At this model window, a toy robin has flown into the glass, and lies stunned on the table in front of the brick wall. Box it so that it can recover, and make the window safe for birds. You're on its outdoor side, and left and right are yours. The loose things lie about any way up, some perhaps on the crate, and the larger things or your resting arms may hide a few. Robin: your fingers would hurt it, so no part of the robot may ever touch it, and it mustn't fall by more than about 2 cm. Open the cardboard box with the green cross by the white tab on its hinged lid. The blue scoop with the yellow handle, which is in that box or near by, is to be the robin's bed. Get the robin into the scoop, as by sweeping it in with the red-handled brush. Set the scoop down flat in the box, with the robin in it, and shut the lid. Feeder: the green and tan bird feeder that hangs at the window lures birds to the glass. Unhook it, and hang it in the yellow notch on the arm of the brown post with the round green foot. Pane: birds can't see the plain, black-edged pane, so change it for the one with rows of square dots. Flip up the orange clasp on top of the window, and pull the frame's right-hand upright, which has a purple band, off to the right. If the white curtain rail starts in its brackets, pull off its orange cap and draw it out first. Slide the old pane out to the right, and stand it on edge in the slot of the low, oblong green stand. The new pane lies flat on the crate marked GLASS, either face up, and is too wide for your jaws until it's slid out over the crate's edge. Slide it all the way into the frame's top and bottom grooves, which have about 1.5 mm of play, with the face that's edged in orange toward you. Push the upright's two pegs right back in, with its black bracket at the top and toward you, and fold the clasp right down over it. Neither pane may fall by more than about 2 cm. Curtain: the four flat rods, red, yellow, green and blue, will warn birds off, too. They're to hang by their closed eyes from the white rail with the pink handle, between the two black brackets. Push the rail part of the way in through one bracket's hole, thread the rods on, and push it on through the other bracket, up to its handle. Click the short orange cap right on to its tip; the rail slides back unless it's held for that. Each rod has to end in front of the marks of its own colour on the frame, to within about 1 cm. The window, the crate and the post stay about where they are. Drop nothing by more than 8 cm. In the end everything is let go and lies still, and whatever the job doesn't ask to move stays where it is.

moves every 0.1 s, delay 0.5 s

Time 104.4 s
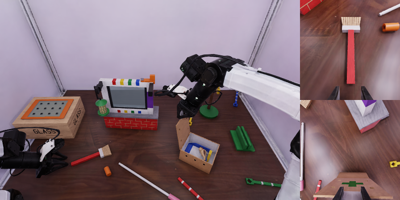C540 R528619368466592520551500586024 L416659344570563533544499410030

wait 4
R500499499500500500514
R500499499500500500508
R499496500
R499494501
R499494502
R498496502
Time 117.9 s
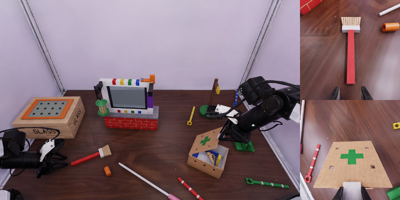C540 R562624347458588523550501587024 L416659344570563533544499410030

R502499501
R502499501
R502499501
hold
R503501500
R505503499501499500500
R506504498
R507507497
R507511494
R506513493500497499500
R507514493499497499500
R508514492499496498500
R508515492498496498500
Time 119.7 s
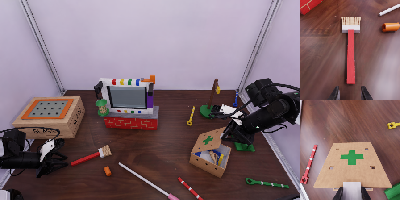C540 R565625347457586527552499586024 L416659344570563533544499410030

R511522489496497495500
R511524489496497495500
R511525489496497495500
R512526489495497495500
R511526489495497494500
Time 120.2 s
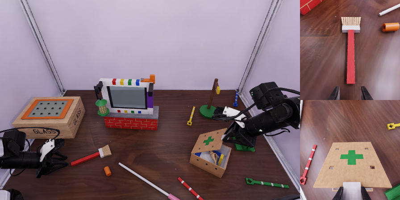C540 R566626347454584530551498586024 L416659344570563533544499410030

R511526489495497494500
R510527489495497494500
R511528488495497495500
R510528488495497495500
R509527488495497495500
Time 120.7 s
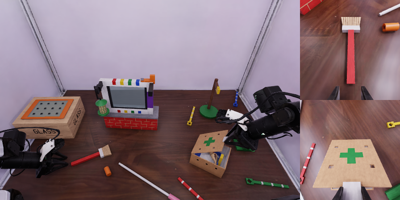C540 R568628346453583531551497586025 L416659344570563533544499410030

R508527489494497495500
R508527489494497495500
R508529488494498496500
R508530488494498496500
R508529488494498496500
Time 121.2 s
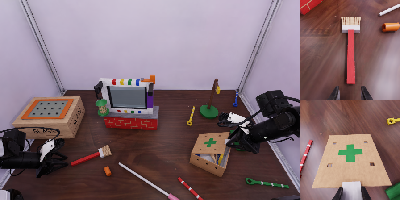C540 R570631345454583532551496586025 L416659344570563533544499410030

R507527489494497496500
R507527490495497496500
R506527490495498496500
R506527491495498496500
R506527491495498496500
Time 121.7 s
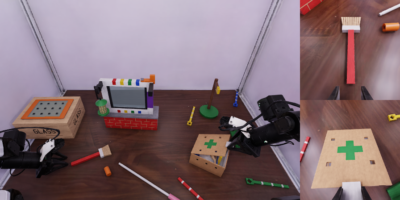C540 R572635344454583532551496586025 L416659344570563533544499410030

R506526491495498496500
R506526491496498496500
R506526491495498496500
R506526492495498496500
R506525492495498496500
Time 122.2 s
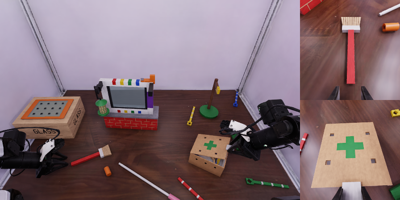C540 R573638344453583531551496586025 L416659344570563533544499410030

R505525492495498497500
R505526492495498497500
R505526492495499497500
R505525492495499497500
R505524491495499496500
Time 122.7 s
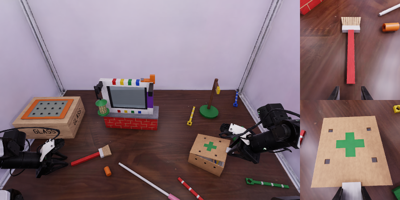C540 R574642343453583531551497586025 L416659344570563533544499410030

R505524490495499496500
R505524489494499496500
R505523488494499497500
R505520488494499497500
R505518489494499497500
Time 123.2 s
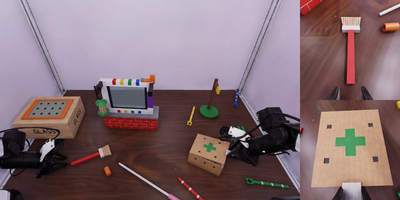C540 R574646343453583531551497586025 L416659344570563533544499410030

R505516489494499497500
R505516489494499497500
R504516489494499497500
R504515489494499497500
R503511490495499497500
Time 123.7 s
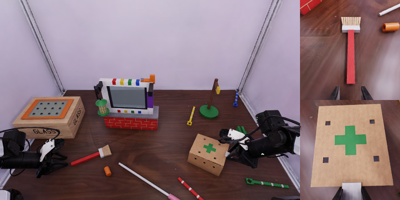C540 R574648343453583531551497586025 L416659344570563533544499410030

R503508490495499497500
R502506491496500498500
R502505491496500498500
R501505492496500499500
R501504493496500499500
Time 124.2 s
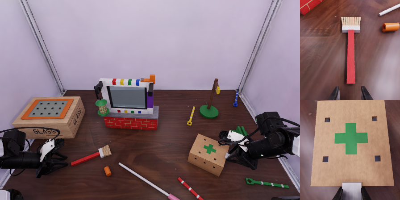C540 R575650342454584529550498586025 L416659344570563533544499410030

R500502496498500499490
R500500498499500500490
hold
R501501499
R500501499499500500525
R500501499499500500525
R499500499499500501519
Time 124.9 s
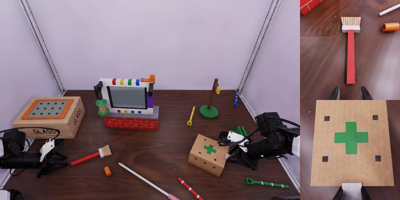C540 R575651342454584529550497587024 L416659344570563533544499410030

R496493506503500503500
R496491509504500503500
R496491509504500503500
R500480500502499503500
R504469491501498503500
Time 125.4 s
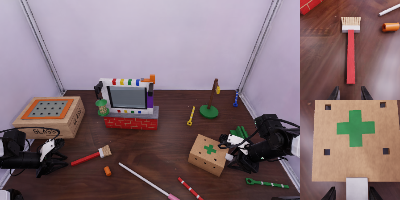C540 R576653339457587525550500587047 L416659344570563533544499410030

R506460502504506504500
R504459514507513506500
R489466523508516508500
R477471527509517509500
R473473530511516509500
R468472530514514509500
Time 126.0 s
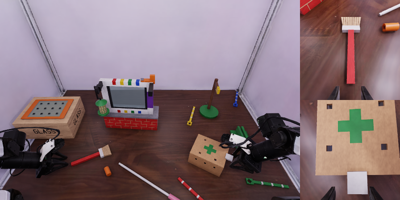C540 R578648339457586527552499586047 L416659344570563533544499410030

R467474530514514509500
R461476527514513510500
R469482523512511508500
R470488521510512508505
R467491520509512509505
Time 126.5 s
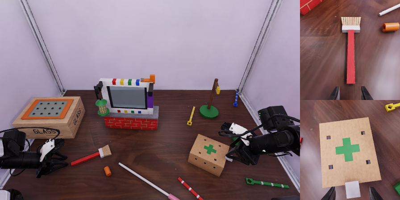C540 R571639345455580541563496578047 L416659344570563533544499410030

R459493519508511509500
R469493516507509508500
R470486518509510509500
R469479520511510511500
R460477519512510512500
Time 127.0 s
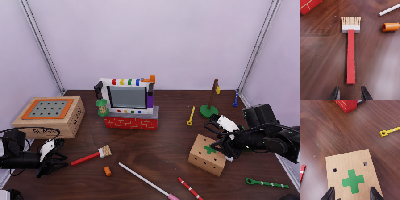C540 R557635350452571552567492574051 L416659344570563533544499410030

R464478516510508511500
R463474519511509512500
R460469521512510513500
R452467520513509514500
R447465520514510515506
